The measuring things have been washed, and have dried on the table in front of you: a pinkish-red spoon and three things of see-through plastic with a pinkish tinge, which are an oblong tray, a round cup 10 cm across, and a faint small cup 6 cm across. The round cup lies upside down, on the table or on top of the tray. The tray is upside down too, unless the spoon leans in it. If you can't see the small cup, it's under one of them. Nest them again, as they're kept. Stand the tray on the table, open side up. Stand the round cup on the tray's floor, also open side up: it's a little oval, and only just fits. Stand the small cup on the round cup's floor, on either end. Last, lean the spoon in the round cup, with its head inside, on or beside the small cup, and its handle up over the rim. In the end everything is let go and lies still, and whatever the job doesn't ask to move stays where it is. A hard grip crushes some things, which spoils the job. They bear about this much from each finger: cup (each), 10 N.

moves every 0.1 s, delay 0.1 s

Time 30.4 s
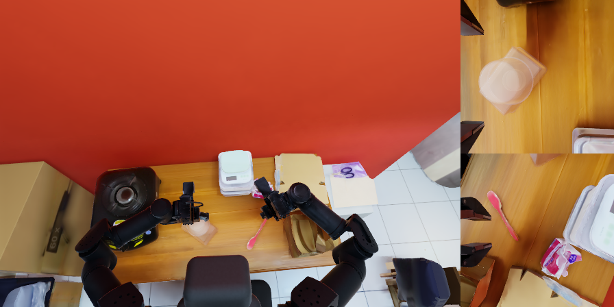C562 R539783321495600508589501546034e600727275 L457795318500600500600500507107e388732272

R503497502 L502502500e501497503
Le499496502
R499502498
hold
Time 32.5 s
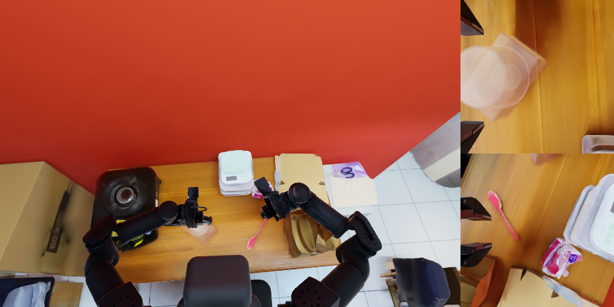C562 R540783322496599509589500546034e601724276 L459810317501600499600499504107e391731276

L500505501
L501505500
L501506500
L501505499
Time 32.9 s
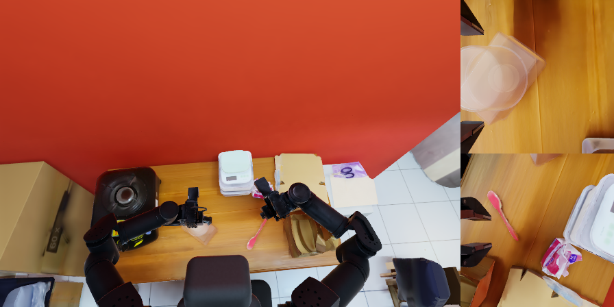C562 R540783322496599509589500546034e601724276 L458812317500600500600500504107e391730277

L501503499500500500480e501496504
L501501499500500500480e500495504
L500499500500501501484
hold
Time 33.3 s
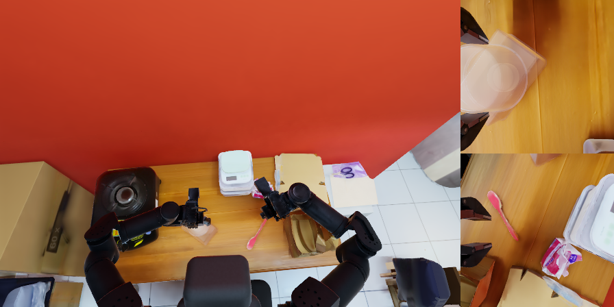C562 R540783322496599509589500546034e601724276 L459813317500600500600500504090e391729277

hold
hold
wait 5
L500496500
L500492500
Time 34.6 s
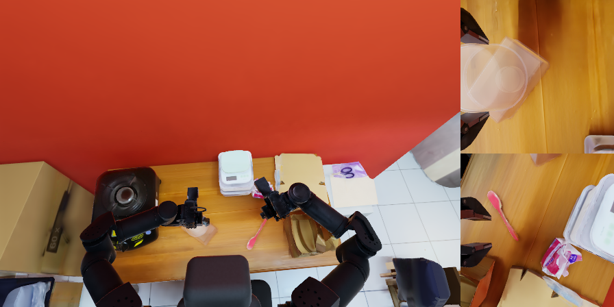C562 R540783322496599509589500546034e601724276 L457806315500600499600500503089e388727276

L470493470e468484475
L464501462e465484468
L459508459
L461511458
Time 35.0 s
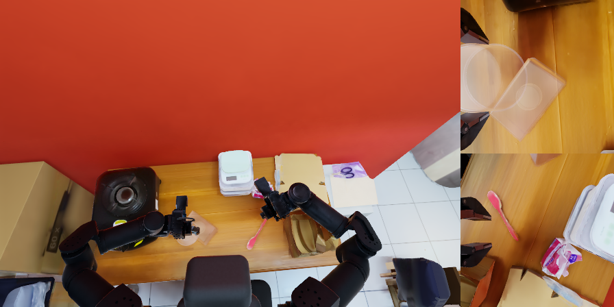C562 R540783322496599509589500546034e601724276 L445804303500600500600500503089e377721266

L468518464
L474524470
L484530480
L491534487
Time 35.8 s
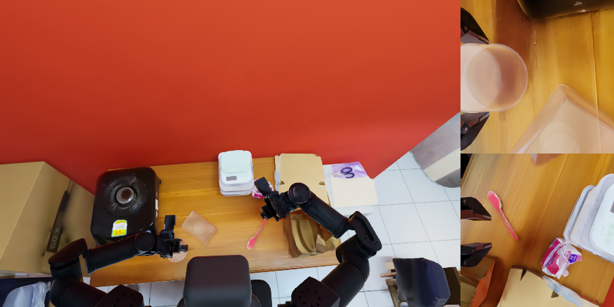C562 R540783322496599509589500546034e601724276 L433824289500600500600500503089e371723255

L499507499
L500504500
L500502500500500500518
L500501500500500500518
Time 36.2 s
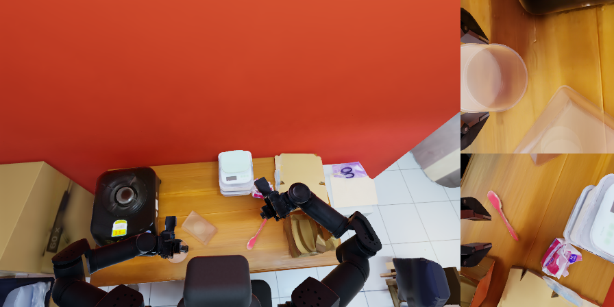C562 R540783322496599509589500546034e601724276 L433826288500600499600500503091e372724255

L500501500500500500514
Le500503496
Le500503496
hold
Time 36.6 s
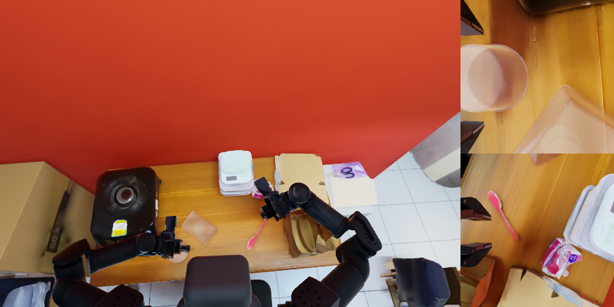C562 R540783322496599509589500546034e601724276 L433826288500600499600500503107e372725255

hold
hold
hold
hold
hold
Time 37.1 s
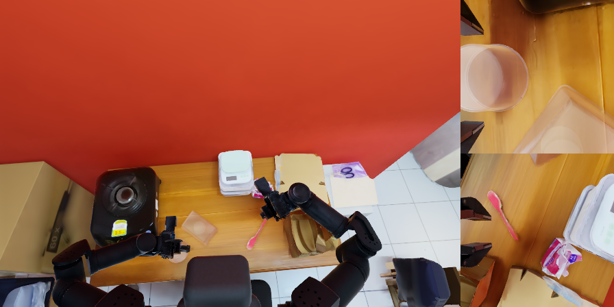C562 R540783322496599509589500546034e601724276 L433826288500600499600500503107e372725255

L499496500
L499492500
L500486500500501500500
L502481502500502500500
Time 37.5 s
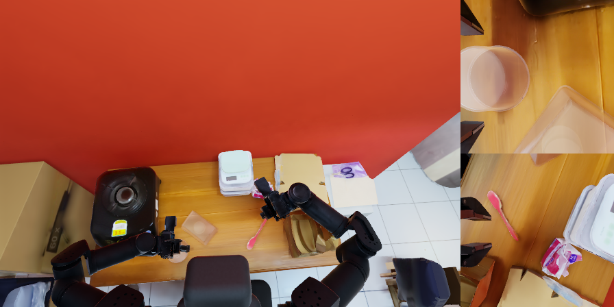C562 R540783322496599509589500546034e601724276 L433824288500600499600500503107e372724255

L504480505501507499500
L506480508501512499500
L508486511501518500500
L511491513501523500500
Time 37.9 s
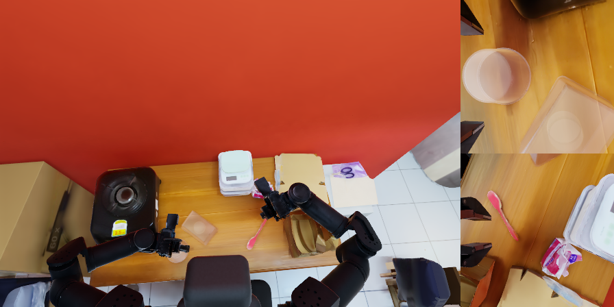C562 R540783322496599509589500546034e601724276 L434818289500600499599500489107e372722257

L512495514501525499500
L512497514500526499500
L512498515500526500500
L513498515501526500500e520507522
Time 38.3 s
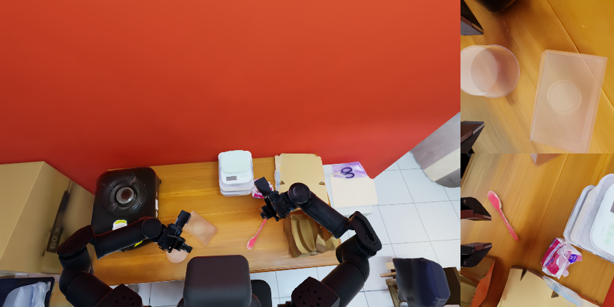C562 R540783322496599509589500546034e601724276 L439816295500600499586499450107e378723267

L513498514501526500500e520507520
L514498513500526500500
L514497513500526500500
L514496514500526499500
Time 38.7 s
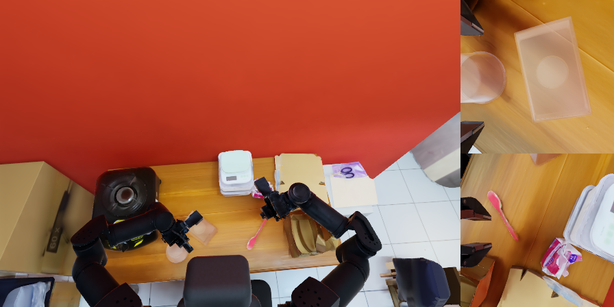C562 R540783322496599509589500546034e601724276 L443816300500600499561500421107e385724275

L513497512500526500500
L513497511501527500500
L514497510500527500500e514474523
L513497509500527500500e514469524
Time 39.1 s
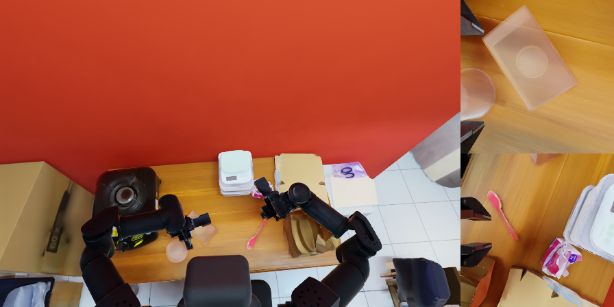C562 R540783322496599509589500546034e601724276 L448815305501600499532499405107e391721282

L509497513501528501500
L508497511500527501500
L509497510500527501500
L509498511501527501500
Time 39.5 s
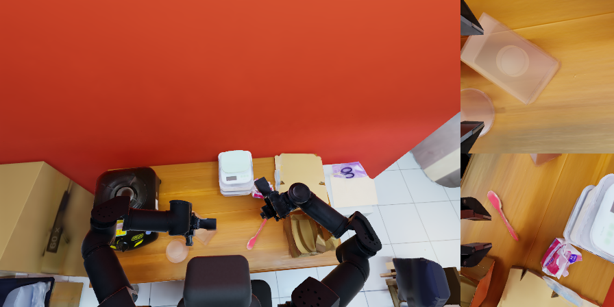C562 R540783322496599509589500546034e601724276 L454814310501600500489500401107e397708291

L508499510501527501500
L507499510500526501500
L505499510500522501500
L504499509500518501500e506492504
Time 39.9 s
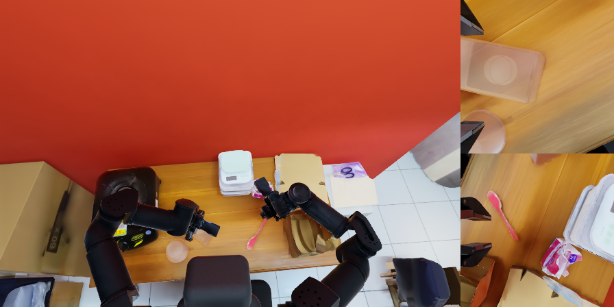C562 R540783322496599509589500546034e601724276 L458814315501600500453500412107e402701295

L502499506500512501500e503497501
L502500503500507500500
L501500501500504500500
hold
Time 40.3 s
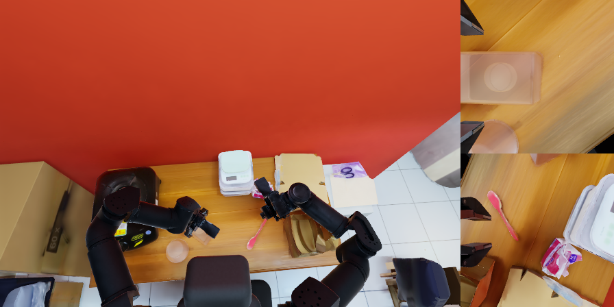C562 R540783322496599509589500546034e601724276 L459814317501600500443501418107e404699296

hold
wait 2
L498506500
L497512501
L496519500
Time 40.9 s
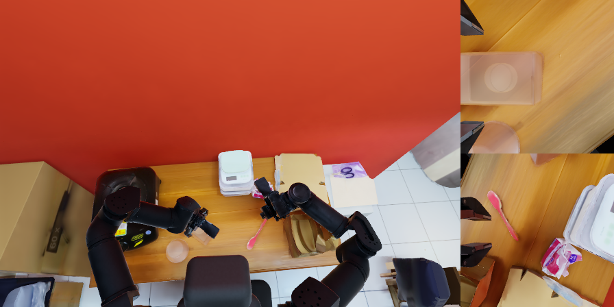C562 R540783322496599509589500546034e601724276 L458815317500600500442501418107e404700296

L497521500
L498519499
L499511499
L499509498
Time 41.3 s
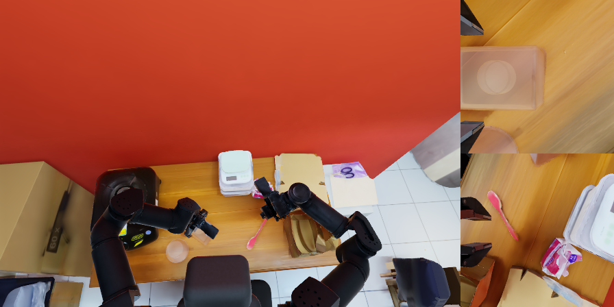C562 R540783322496599509589500546034e601724276 L457822317500600500442500418107e406704296

L500510499
L500510498
L500508499
L500507499
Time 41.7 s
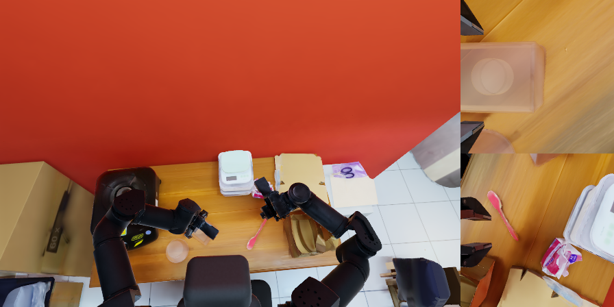C562 R540783322496599509589500546034e601724276 L457825317500600500442500418107e406706296

L500505499
L500505499
L500506499
L500507499
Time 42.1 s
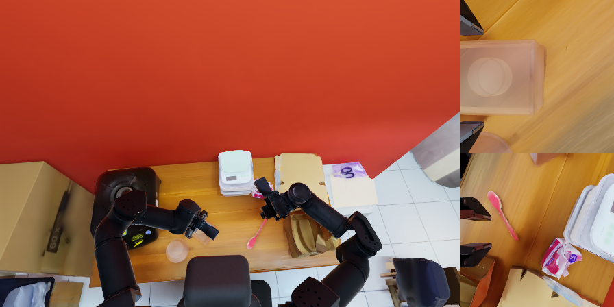C562 R540783322496599509589500546034e601724276 L457827317500600500442500418107e407707296

L500505499
L500502499499500501494
L500501499500500501494
L501500499500500500488e497503498
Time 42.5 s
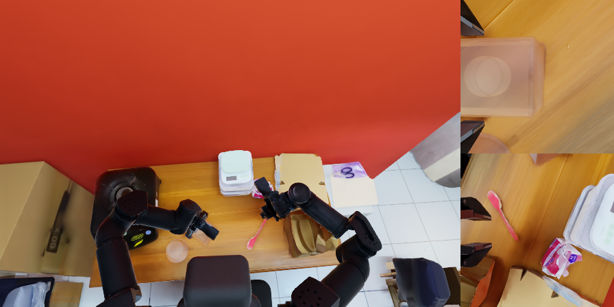C562 R540783322496599509589500546034e601724276 L457828318499600500442500418102e408709296

L500500499500500500488
L500500499499499499489
L500500499500500500493
L500500500500500500494
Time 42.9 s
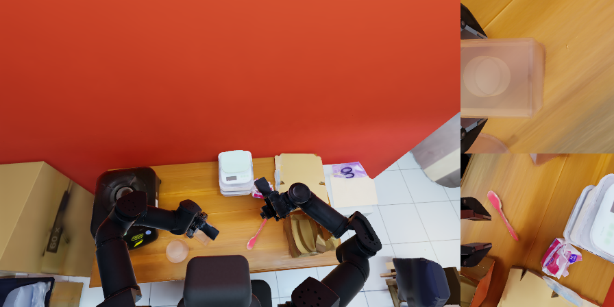C562 R540783322496599509589500546034e601724276 L457828317500600500442500418095e407709296

L500500500500500500494
L500500500500500500504
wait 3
R497498500501498502500 L500496500
R494496500503497504500 L500492500
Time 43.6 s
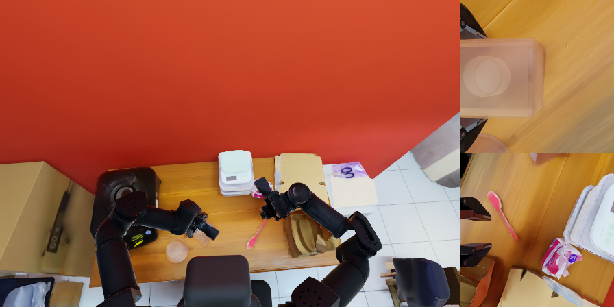C562 R540782322494599510588500547034e602724275 L457828317500600500442499418095e407708296

R487491498506494509500 L500481501
R482488496508492513500e513496486 L501472502
R478484494511490516500e516497480 L503463503499499496500
R477480495513489517500 L504458503499498493500
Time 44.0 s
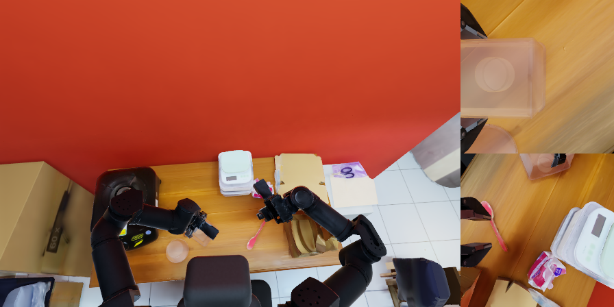C562 R534779321479596518583508555034e604724271 L457820316500600499442499418095e404704295

R475481493513488518500 L505457505498496488500
R475482491513488519500 L509458505496495484500e463489480
R474483490513488519500e516501466 L509461507494493481500e461498474
R475484490512488518500e516495466 L512463506493492478500
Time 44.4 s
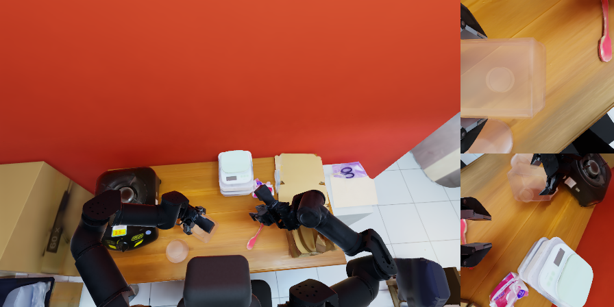C562 R521769320446578530566518573034e610726259 L461802317523597493449506414095e390698287

R476485489512488517500 L511464506493491477500
R475485489512488518500 L510464507493491476500
R475486487511487518500 L509465507493491476500
R476487488511488518500 L508466507493491477500
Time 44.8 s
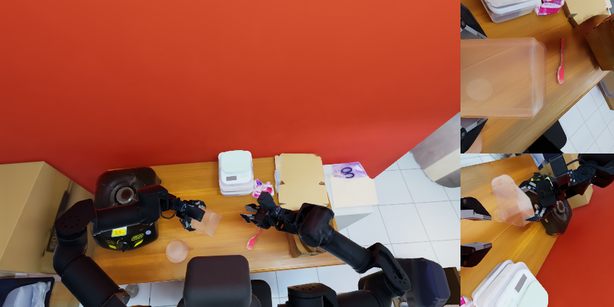C562 R512761318424557531549517585034e615725249 L465789319552585489461512409095e380699279

R475486490511488518500 L509465506493492477500
R475487490511488518500 L510465506493492477500
R474486492511489519500 L509466506492491477500e490516484
R474485493511489519500 L509466505492491477500e492517485
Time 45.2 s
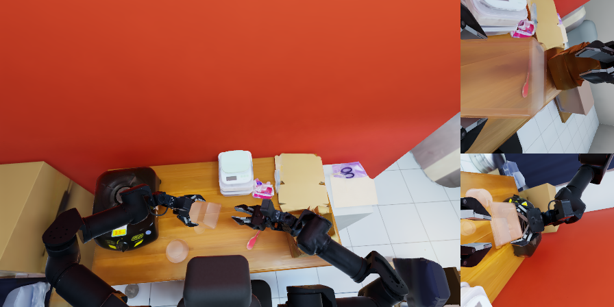C562 R501753314407530524528511595034e614729243 L470774321578561489476513404095e375702271

R477486495510490517500 L509466504492492477500
R479488496508491515500 L510466504493492477500
R485491498506494511500e479525500 L509467505493492478500
R490494500504496507500e484518500 L509468504492492478500
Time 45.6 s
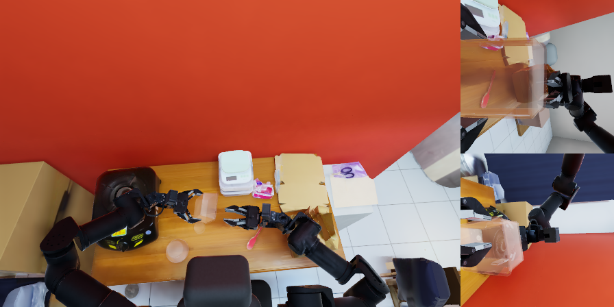C562 R493747312401505512512502599034e607740242 L474759323595530494491509401095e372708267

R496497501501499504500 L508472504493493481500
L506478502495495484500
L505484501497497489500e501512496
L504490501498498493500e501510497
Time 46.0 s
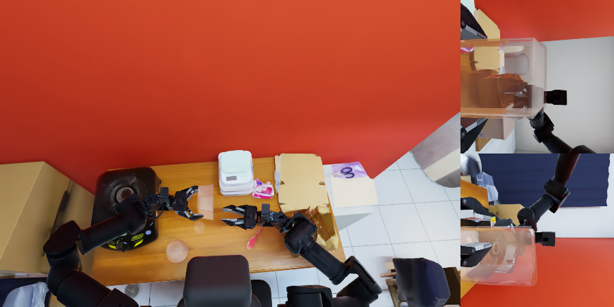C562 R491746311400500510510500600034e603744242 L477748325600504502502501400095e372712265

L503494500498499496500
L501498500
L501498500
hold
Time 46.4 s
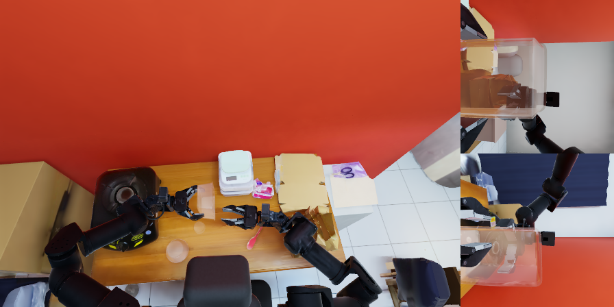C562 R491746312400500510510500600034e603744242 L477747325600500503503500400095e372714264

hold
R495500500
R490499501
R483500501
R481499501
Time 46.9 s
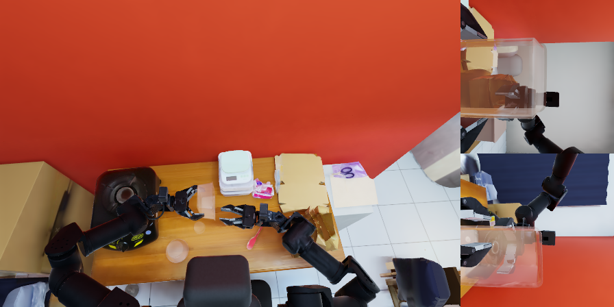C562 R488746312401500511511501599034e601746243 L477746325600500503503500400095e372713264

R483498500
R486499500
R488499500
R490500500
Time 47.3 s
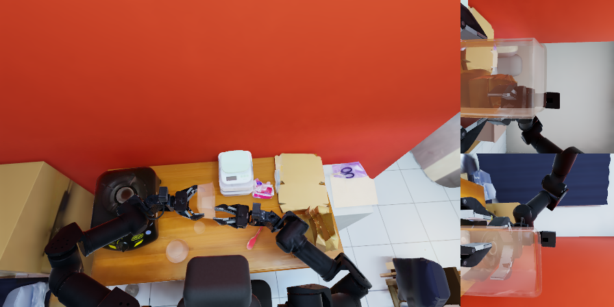C562 R482746312401500510510501599034e598749245 L478746325600500503503500400095e372713265

R492500501
R493501501
R493500501
R492501500
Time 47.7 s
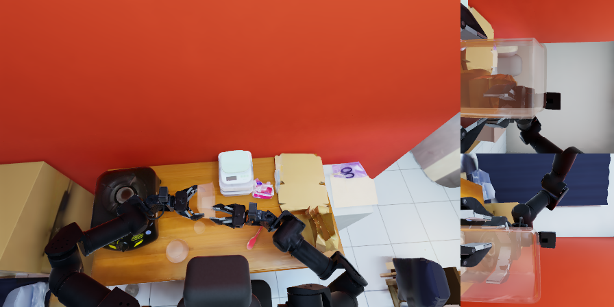C562 R479746313401500510510501599034e595750247 L478746325600500503503500400095e372713265

R494501500
R497501500500499500494
R499501500500499500494
R499500500500500499488
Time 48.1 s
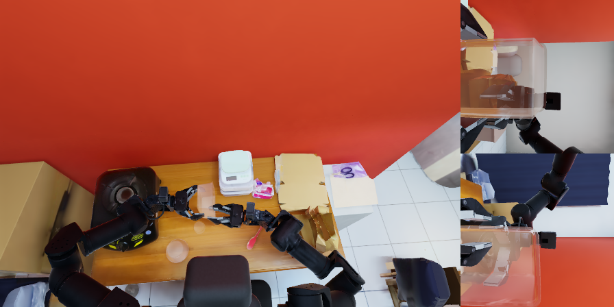C562 R478746313400500510510501600029e594751248 L478746325600500503503500400095e372713265

R499500499500500499488
R499500499500499500488
R500501499500499500489
R500500500500500500491
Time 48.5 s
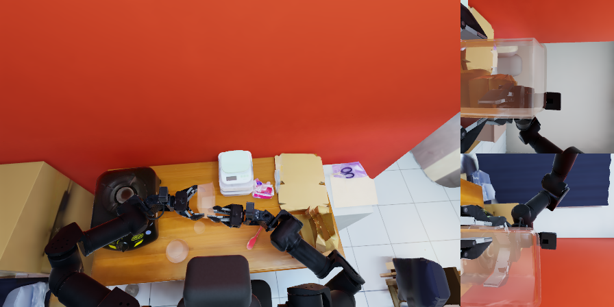C562 R477746313400500509509501600013e594751248 L478746325600500503503500400095e372713265

R500499500500500500493
R500500500500500500495
R500500500500500500495
hold
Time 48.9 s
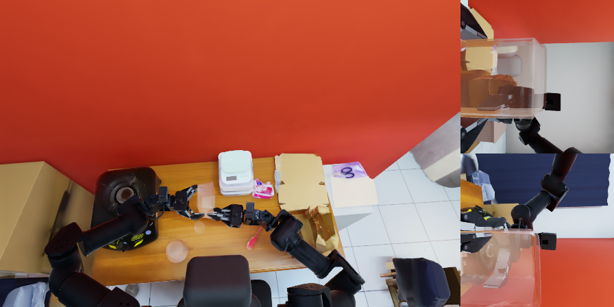C562 R477746312400500509509501600003e594751248 L478746325600500503503500400095e372713265

hold
hold
R500500501500500500504
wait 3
L500501499500500500514
L500501499500500500512
L500501500500500500510
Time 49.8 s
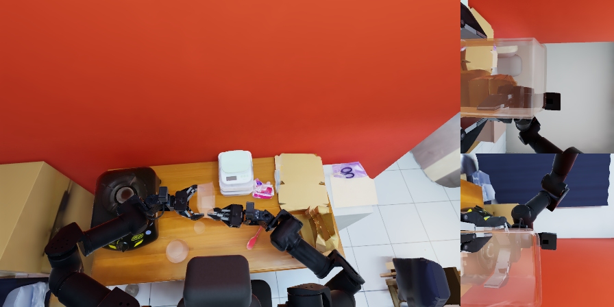C562 R477746313400500509509501600002e594751248 L478746325600500503503500400100e372713265

hold
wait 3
R502500499 L497500500
R505500499 L493500500
R508501499499501498500 L486502499499498501500
